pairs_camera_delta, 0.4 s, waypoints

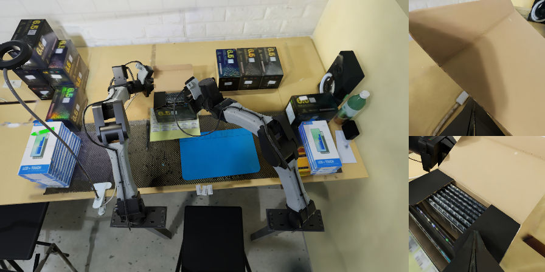R -69 -166 1025, -62 -26 74, 68 -65 34, 0. L -215 -255 1108, 80 -30 53, 56 70 -45, 0. Camera 948, 0 -47 -89

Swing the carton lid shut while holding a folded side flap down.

R: position x=+1 y=+7 z=+11 rotation rx=-1.3 ry=+0.9 rz=-0.6 grip=+1 | L: position x=-5 y=-25 z=-85 rotation rx=+2.2 ry=-3.9 rz=+3.5
